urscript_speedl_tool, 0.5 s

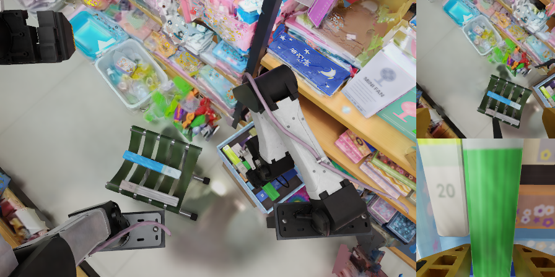R 171 1000 168, -4 100 5, 80 0 60, 32. L -266 378 262, -4 85 52, 100 1 6, 93. Camera 704, 0 96 28, 100 0 0

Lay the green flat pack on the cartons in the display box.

speedl(in_tool([-0.002, -0.006, 0.003, 0.00, 0.00, 0.00]), a=5) # right
rq_move(182) # right
speedl(in_tool([0.000, 0.000, 0.000, 0.00, 0.00, 0.00]), a=5) # left
rq_move(0) # left
